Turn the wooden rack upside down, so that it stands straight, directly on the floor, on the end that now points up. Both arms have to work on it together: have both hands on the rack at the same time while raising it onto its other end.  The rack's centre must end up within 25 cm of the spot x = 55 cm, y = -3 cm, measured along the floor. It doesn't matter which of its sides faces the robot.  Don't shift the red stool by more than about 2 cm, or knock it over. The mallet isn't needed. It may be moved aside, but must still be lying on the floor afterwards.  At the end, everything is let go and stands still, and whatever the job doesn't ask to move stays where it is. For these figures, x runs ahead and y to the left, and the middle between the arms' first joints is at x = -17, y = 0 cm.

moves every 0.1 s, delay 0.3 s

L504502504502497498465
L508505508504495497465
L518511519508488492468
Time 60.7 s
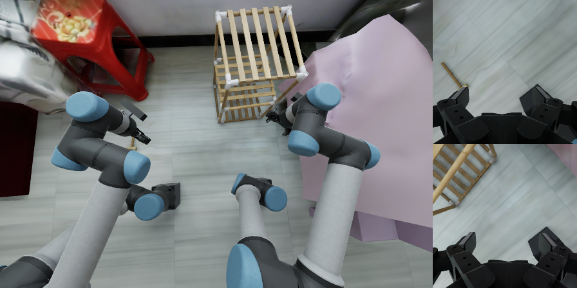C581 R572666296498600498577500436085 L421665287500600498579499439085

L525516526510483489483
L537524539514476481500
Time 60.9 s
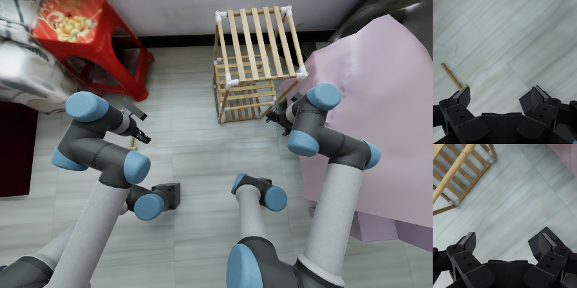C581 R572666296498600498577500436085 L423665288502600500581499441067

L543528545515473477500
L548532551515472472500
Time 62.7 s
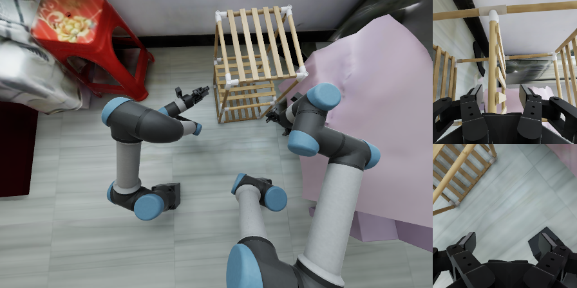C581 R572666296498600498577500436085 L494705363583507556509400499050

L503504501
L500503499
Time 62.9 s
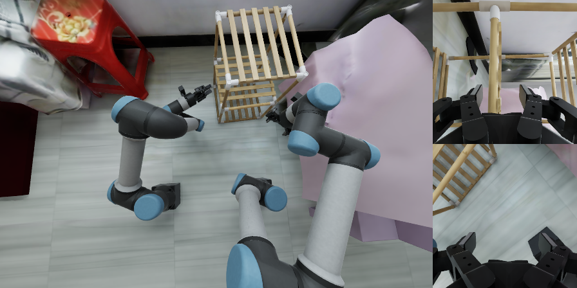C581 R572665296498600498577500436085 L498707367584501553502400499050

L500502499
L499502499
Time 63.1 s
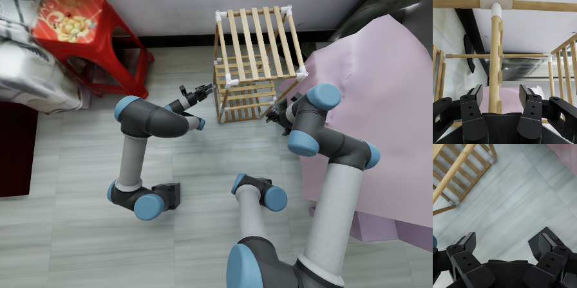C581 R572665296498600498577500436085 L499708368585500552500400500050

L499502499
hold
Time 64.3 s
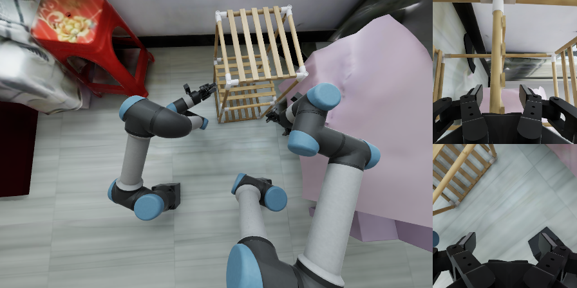C581 R572665296498600498577500436085 L505709371585500552500400500050

L505500502499500500460
L503500501500500500460
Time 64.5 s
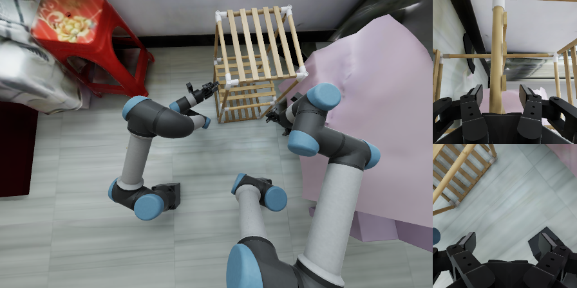C581 R572665296498600498577500436085 L509709373585500552500400500050

L501500501500500500460
L501499500500500500468
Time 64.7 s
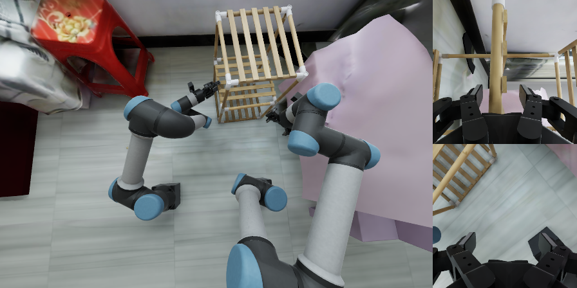C581 R572665296498600498577500436085 L510709374585500552500400500049

L501499500500500500478
L501499500500500500478
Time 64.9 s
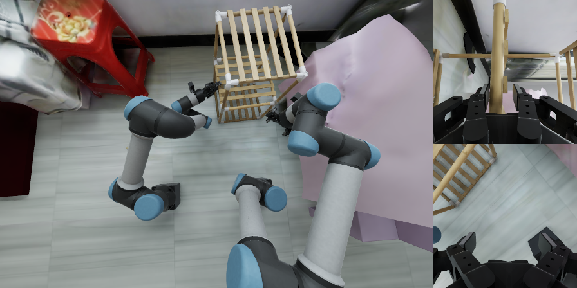C581 R572665296498600498577500436085 L510709374585501552500400501028

L501498501501500500478
hold
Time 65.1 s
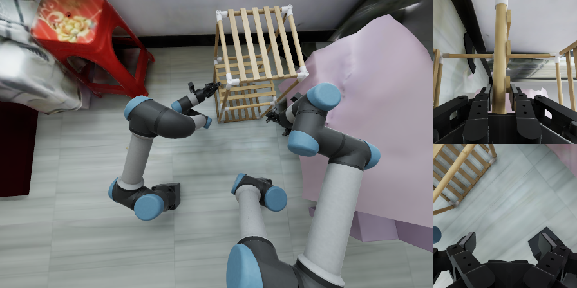C581 R572665296498600498577500436085 L510709374585501552500400501023

R500500500500500500465 L498498499
R500500500500500500465 L494498498
R500500500500500500466 L486497496500499499490
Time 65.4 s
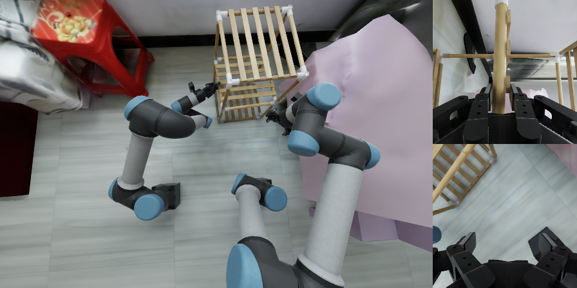C581 R572665296498600498577500436085 L510709374585501552501400501023

R500500500500500500481 L480496495500498499490
L470496493500497500490
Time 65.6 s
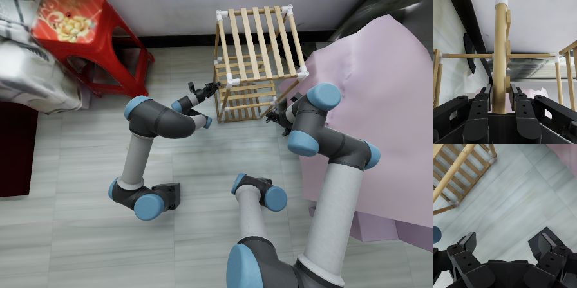C581 R572665296498600498577500436069 L510709373585501552501400501023

L464496491501496500490
L457496488501496500490
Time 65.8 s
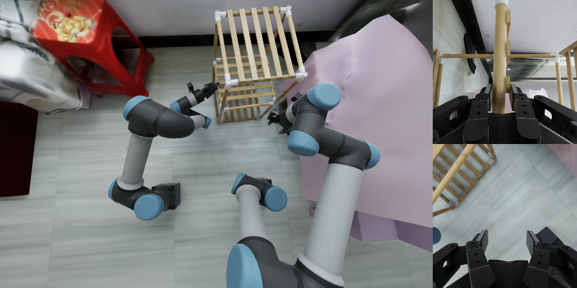C581 R572665296498600498577500436050 L507709373585501553500400501023

L455496487501495499490
L453496486500495500490
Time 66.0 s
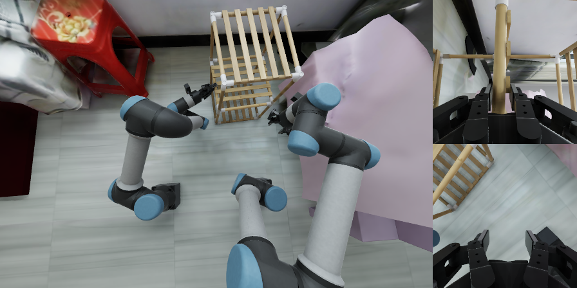C581 R572665296498600498577500436050 L503709372584501554500400501023

L453496485500495500490
L453496484501496500490
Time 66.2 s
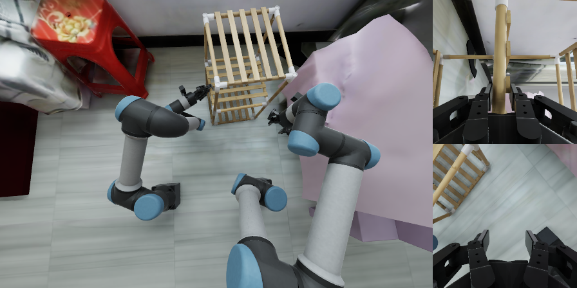C581 R572665296498600498577500436050 L495709369582501557500400501023

L453496484501496499490
R497500503499497502500 L454497483501495500490
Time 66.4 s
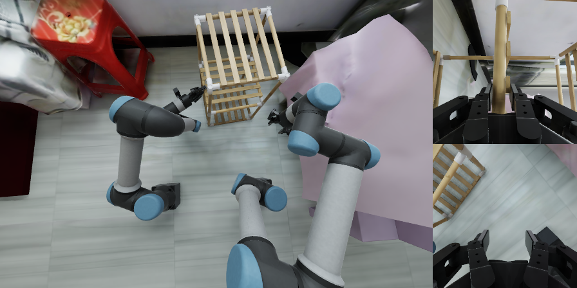C581 R572665296498600498577500436050 L485709366580501560500400502023

R494500507497494504500 L454497482500495500490
R486501516493486511500 L455496481501495500490
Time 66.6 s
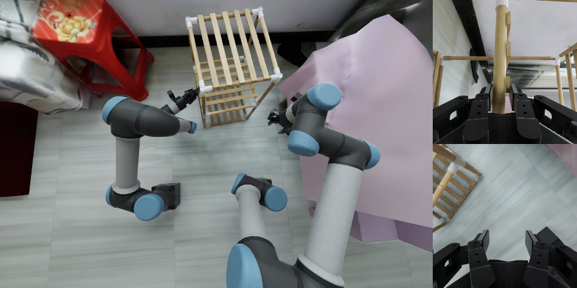C581 R572665296498600498577500436050 L477709363579501561500400501023

R480501523491481516500 L454496481501495499490
R470502536488472525500 L455497480501495500490
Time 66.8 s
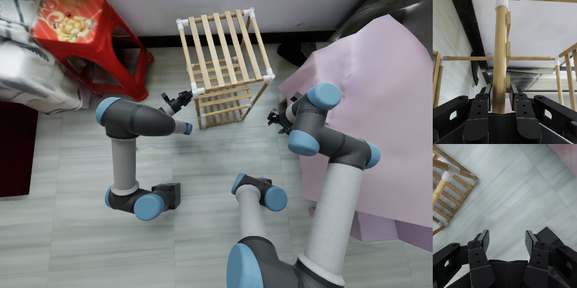C581 R571666297496600497578501437050 L470709361577501563500400501023

R464503544488468530500 L455497480500495500490
R458507553488467536500 L456497479500496500490
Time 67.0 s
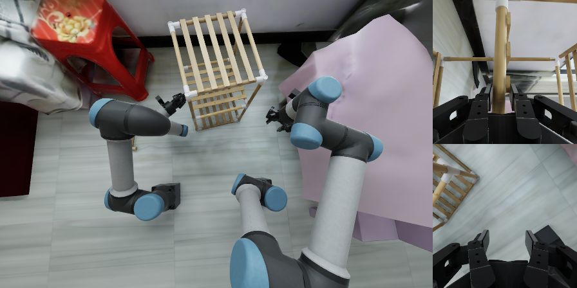C581 R569666300490599492583504445050 L462709357576501566500400501023

R456509556490469539500 L457497479501496500490
R455515561492473542500 L462497480501496500490
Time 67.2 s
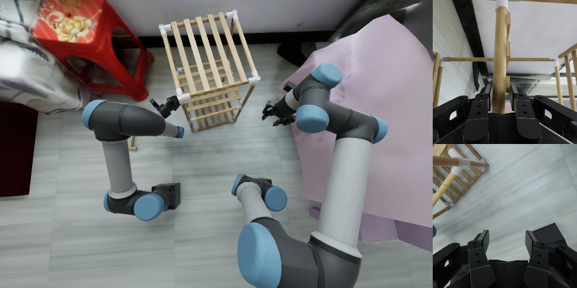C581 R563666306476595482590515459050 L454709354573501568500400501023

R455519563494477543500 L466497482501496500490
R456526563497484542500 L473498486500497500490
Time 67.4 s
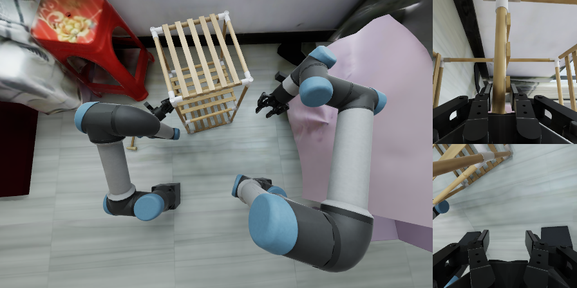C581 R556667316460586468591534477050 L446709350572501570500400501023

R458530562498488540500 L478500488
R460537559500494537500 L486500492500498500490
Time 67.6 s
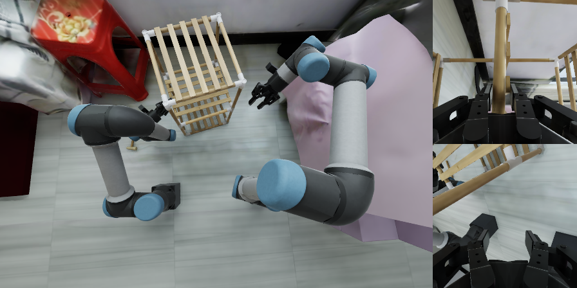C581 R548670327445571456582557490050 L440709347570501571500400501023

R461542558500497535500 L490500494
R462548553501501531500 L495500497
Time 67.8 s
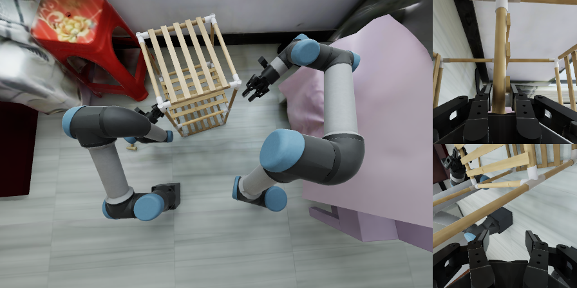C581 R538676342430549448560580497050 L434709344569501573500400501023

R463552551501503529500 L497500498
R463553540502506523500
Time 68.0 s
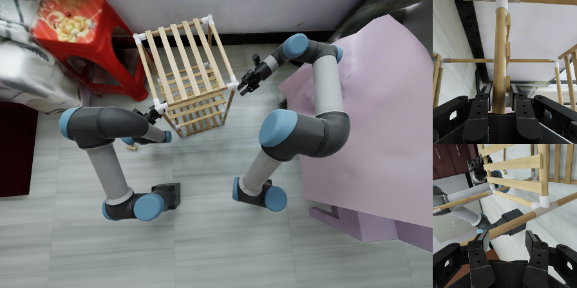C581 R531683352422533446540592498050 L433709343568501573500400501023

R464552534502507520500
R466542519501506513500
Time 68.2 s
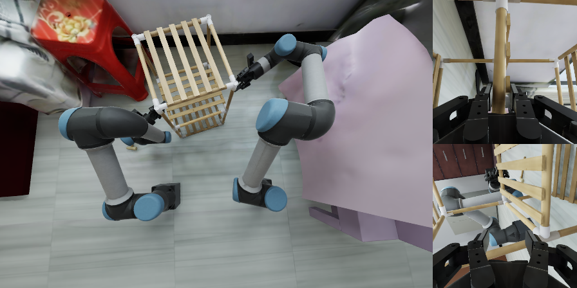C581 R526690360418521447526596498050 L432709343568501573500400501023

R468533512501504510500
R476518501500502505500
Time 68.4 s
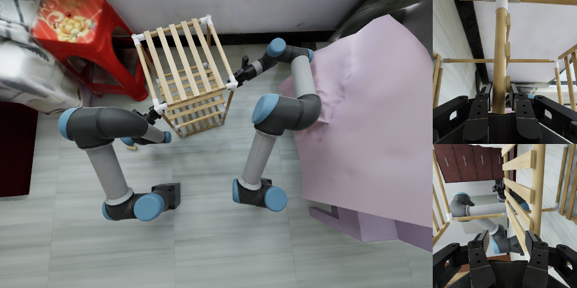C581 R520699367413510451512599499050 L432709343568501573500400501023

R482511499500501503500
R491504497
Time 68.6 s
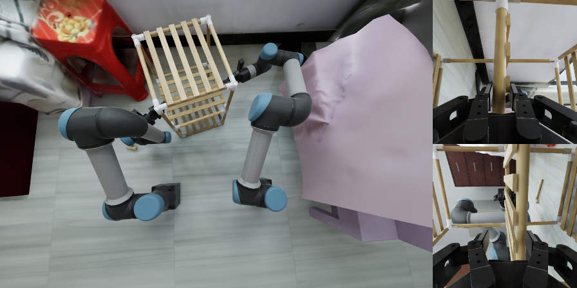C581 R514706371411503454503600500050 L432709343568501573500400501023

R495503499
R499502499
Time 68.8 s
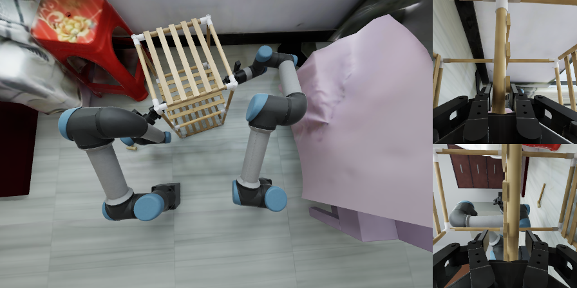C581 R509709371411500455500600500050 L432709343568501573500400501023

hold
hold
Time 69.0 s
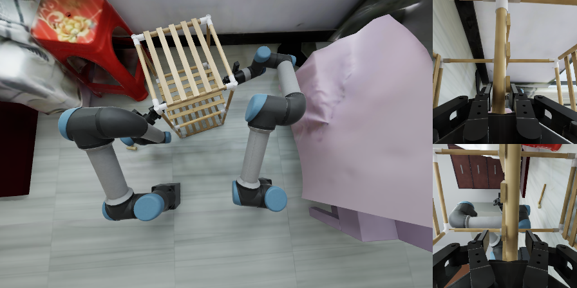C581 R508710371410500456500600500050 L432709343568501574500400501023

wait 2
R499501500
R499500501
R498499502
R498498503
R498499502
R499499501
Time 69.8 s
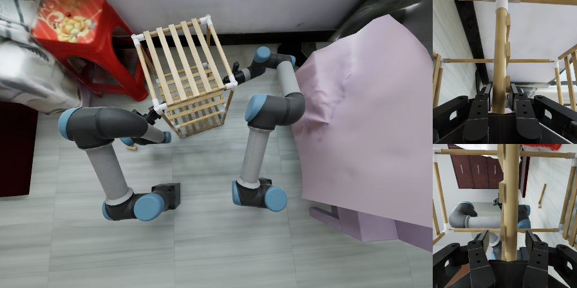C581 R508710371410500455500600500050 L432709343568501574500400501023

R499500501500500500460
R499500501500500500460
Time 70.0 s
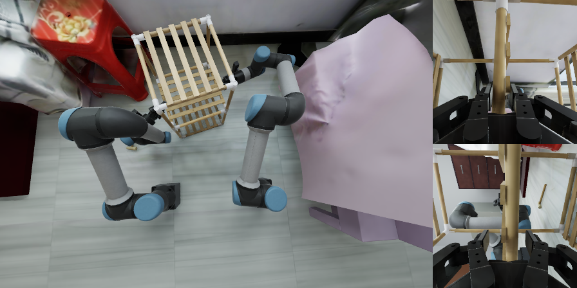C581 R507710372410500455500600500050 L432709343568501574500400501023

R499500501500500500460
R500499500500500500466
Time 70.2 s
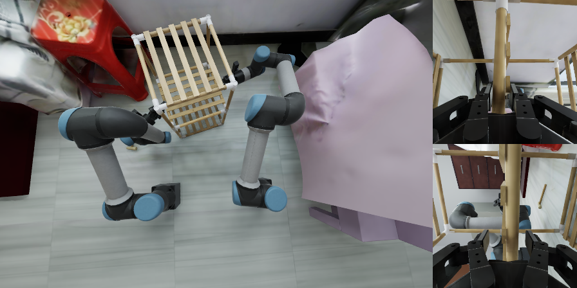C581 R507710372410500455500600500050 L432709343568501574500400501023

R500499500500500500477
R500499500500500500477
